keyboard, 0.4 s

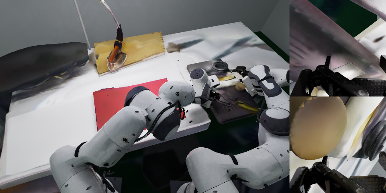R 633 920 835, -34 68 65, -63 -67 38, 88. L 420 946 670, 47 86 19, -77 29 57, 88. Camera 957, 0 81 58, 100 0 0

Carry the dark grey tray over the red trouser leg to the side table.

R> d27 f4 s3 i1 e2 l2 L> a6 f10 s1 k1 j1
